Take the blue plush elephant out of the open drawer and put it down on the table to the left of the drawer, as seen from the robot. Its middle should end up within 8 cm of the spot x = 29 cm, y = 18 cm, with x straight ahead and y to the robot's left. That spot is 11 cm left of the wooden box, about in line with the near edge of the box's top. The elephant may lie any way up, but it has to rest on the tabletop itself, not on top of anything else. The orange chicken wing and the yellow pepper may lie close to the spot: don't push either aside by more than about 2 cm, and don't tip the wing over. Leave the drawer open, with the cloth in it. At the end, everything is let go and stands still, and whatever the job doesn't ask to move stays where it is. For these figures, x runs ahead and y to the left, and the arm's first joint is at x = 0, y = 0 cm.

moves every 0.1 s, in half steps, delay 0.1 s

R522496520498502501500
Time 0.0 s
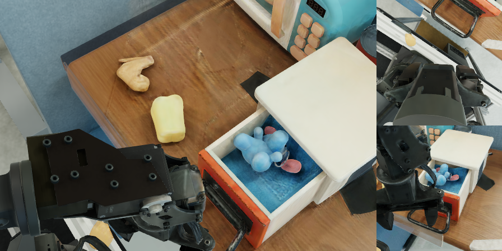C559 R494619284492600503408492538049

R543496543497504499500
R537498539
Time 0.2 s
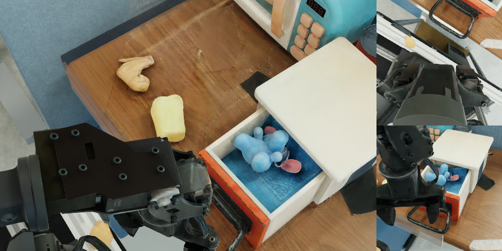C559 R498618287492600502410492542049

R535498540498498501500
R545494546497504499500
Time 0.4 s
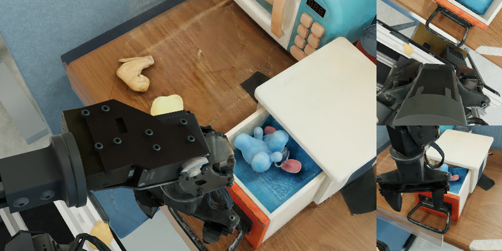C559 R500617289492600501410492542049

R545496546497500499500
R545498546496500502500
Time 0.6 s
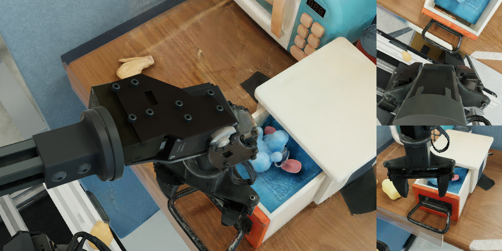C559 R506616294492600499411493544049

R550496550498502501500
R545498546497500499500
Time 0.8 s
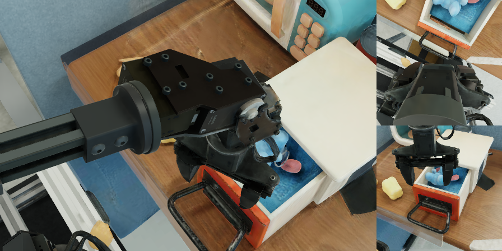C559 R510615298491600499412493546049

R544500549497502499500
R547500554498502501500
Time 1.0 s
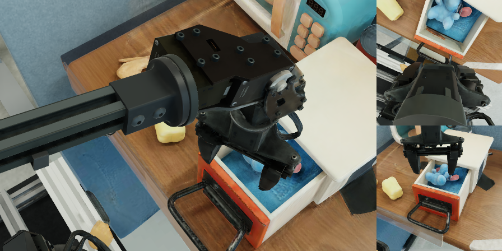C559 R516614303492600497413494548049

R543502547498500501500
R527524533496502502500
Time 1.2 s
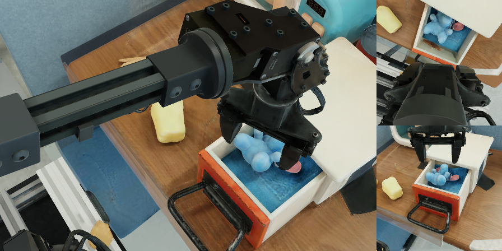C559 R521614308492600497413495550049

R513538520
R509540516498500501500
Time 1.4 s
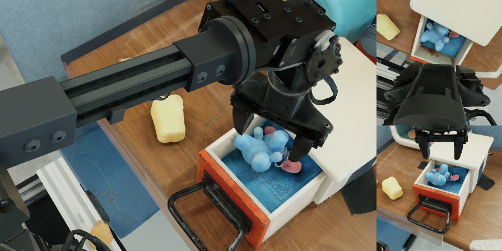C559 R523617310491599496414494551049

R504530512
R499526507
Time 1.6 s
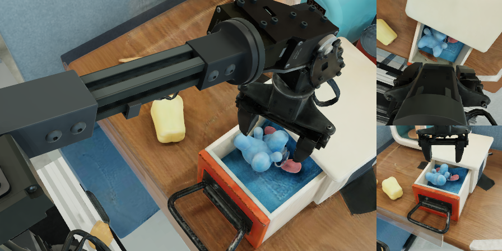C559 R524619311491600495415495552049

R497524504
R495522503
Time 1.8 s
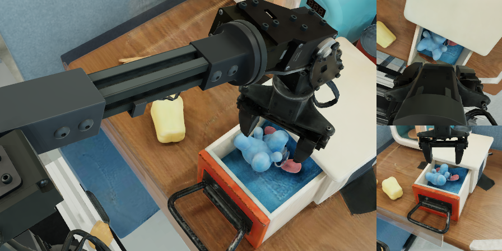C559 R524621311492600496415495552049

R497520504
R496520502
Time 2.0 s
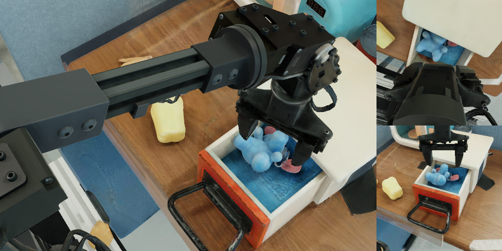C559 R524622311492600496415495552049

R495522503
R495520503
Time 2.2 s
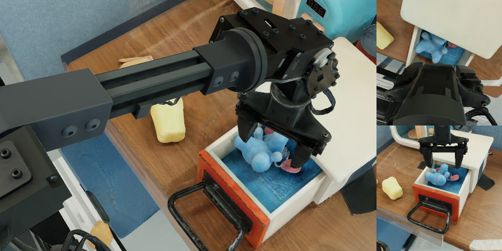C559 R524623311492600496415495552049

R495516503
R495510503
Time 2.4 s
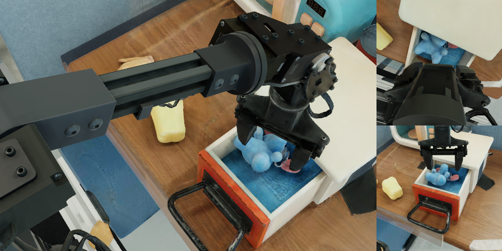C559 R524625311491600495415495552049

R496506502
R497506504
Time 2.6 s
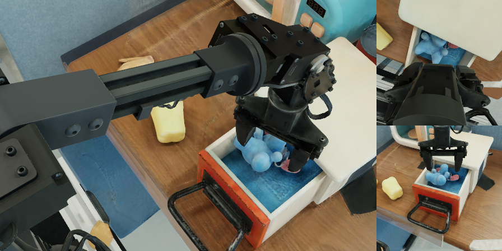C559 R523625311491600495415495552049

R497506504
R497506504
R497506504
R497506504
R496504502
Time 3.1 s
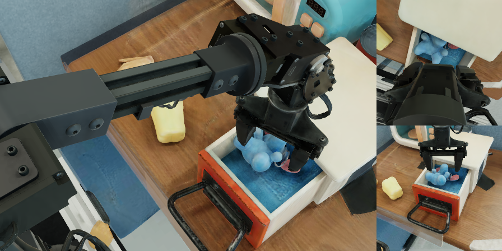C559 R523625311492600495414495552049

hold
hold
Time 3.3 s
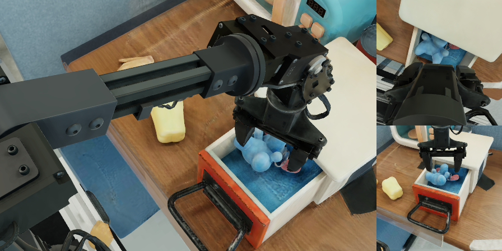C559 R523625311492600495414495551049

hold
R495522498
R487544498497500499500
R489544497
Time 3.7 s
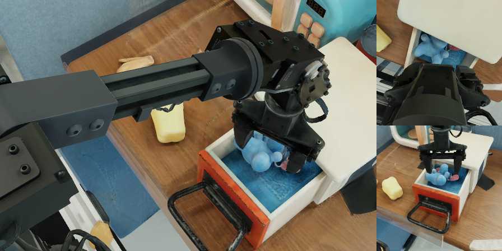C559 R523628311492600496414496551049

R495538498
R499524498
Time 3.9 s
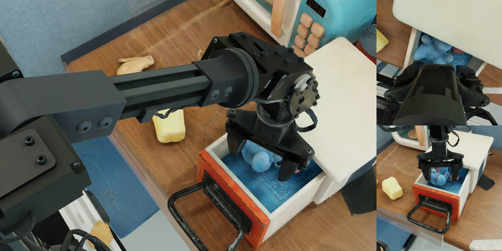C559 R522633311492600495414496551049

R498516496
R499506498499498498495
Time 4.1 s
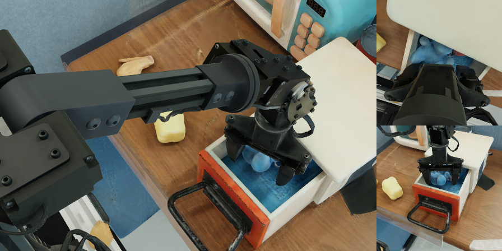C559 R522635311492600495414496551049

R499502498497500499495
R500500500500500500490
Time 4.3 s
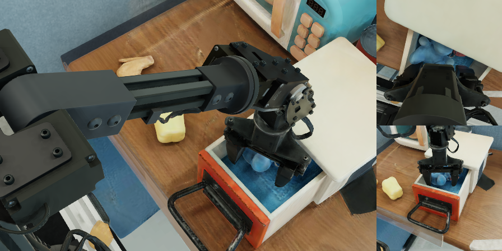C559 R522635311492600494414496551047

R502500499500500500490
R502500499500500500490
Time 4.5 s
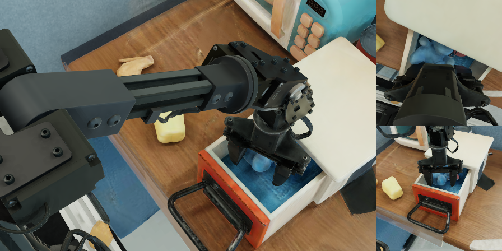C559 R522635311492600494414496551038

R500500500500500500490
R500500500500500500490
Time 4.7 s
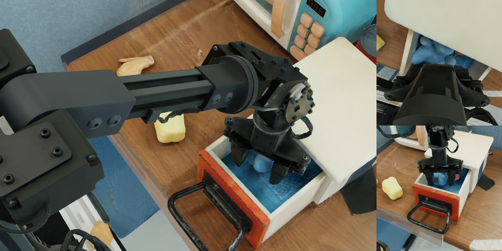C559 R522635311492600494414496551031

R502500499500500500490
R502500499500500500490
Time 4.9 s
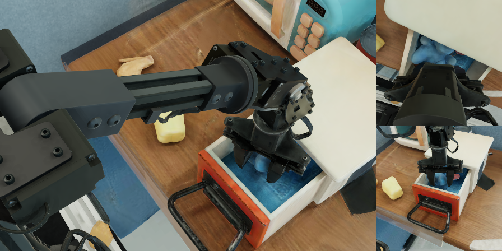C559 R521635311492600494414496551026

R500500500500500500490
R500500500500500500490
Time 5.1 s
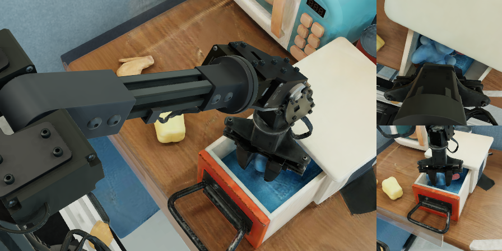C559 R521635311492600494414496551018

R502498499500500500491
R502500499500500500493
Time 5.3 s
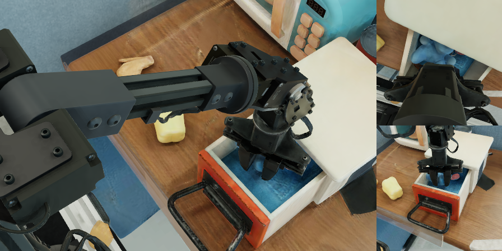C559 R521635311492600494414496551014

R502500499500500500494
R500500500500500500495
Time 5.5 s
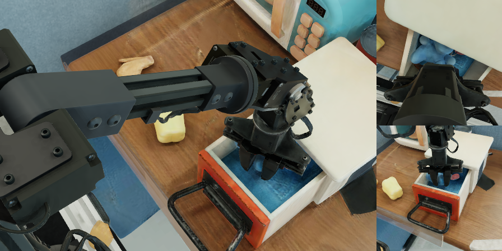C559 R521635311492600494414496551014

R500500500500500500495
R500496496500500500505
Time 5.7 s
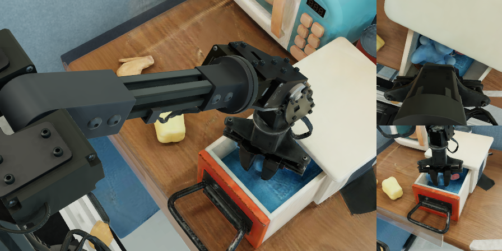C559 R521635311492600494414496551014

R497494490
R491476484
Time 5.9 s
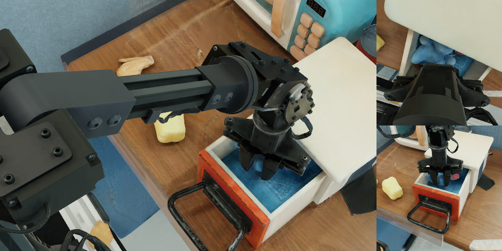C559 R521636311492599494414496551014

R488462482
R492438489
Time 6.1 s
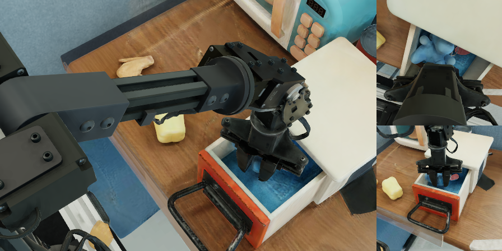C559 R520634310492599494414496550014

R498426496
R501426502
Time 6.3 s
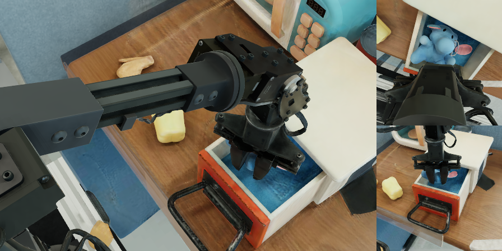C559 R518628309490599492414495550014

R501430506
R499458503
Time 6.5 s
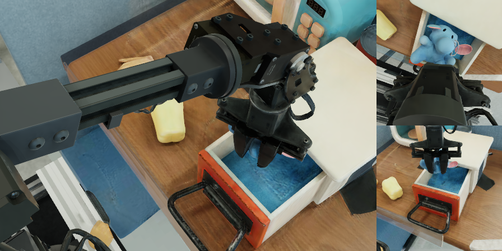C559 R519621309491599493414496550014

R501484502
R499496498
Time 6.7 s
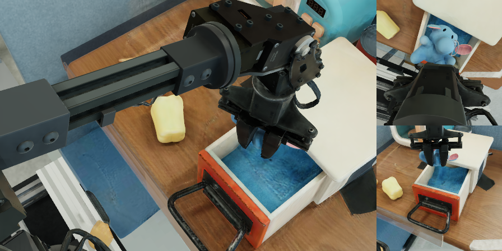C559 R519618309492599494414496550014

R499496498
R497496499
R499496498
R499496498
R499496498
R499496498
R499496498
R499496498
R499496498
R497496499
R481494524
R464494547
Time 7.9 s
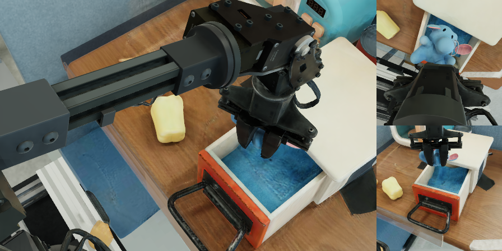C559 R518618310492599494415496552014

R473494535
R473496535503498496500
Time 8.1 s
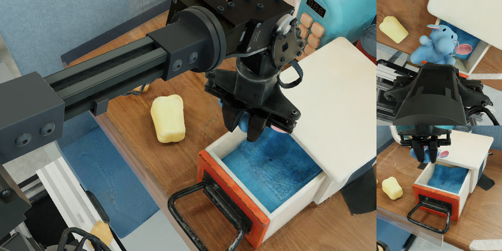C559 R515617315492600494414496550014

R465496548504502495500
R463496554503496494500
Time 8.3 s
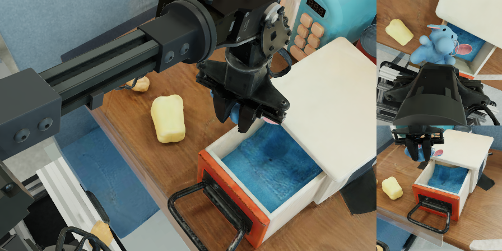C559 R511617319493600494415497552014

R470502559505496493500
R476508565507498492500
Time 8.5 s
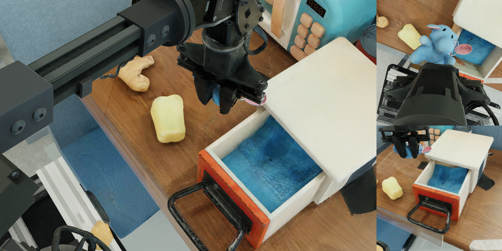C559 R508617325496600497414498551014

R476512561505498493500
R485518560503498494500
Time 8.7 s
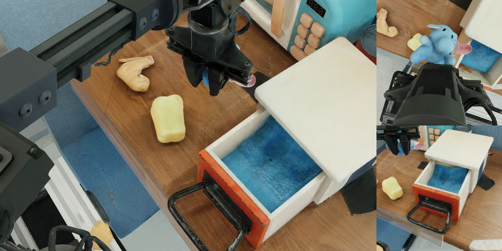C559 R505618331498600499414499551014

R492524566505498493500
R496526561503498494500
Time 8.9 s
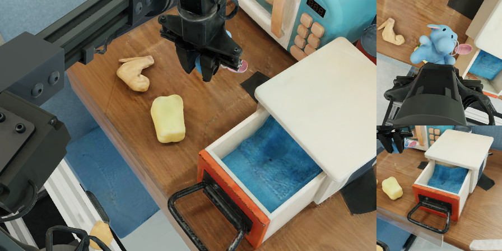C559 R505620336500600500414500551014

R499532557503498494500
R501538561505500493500
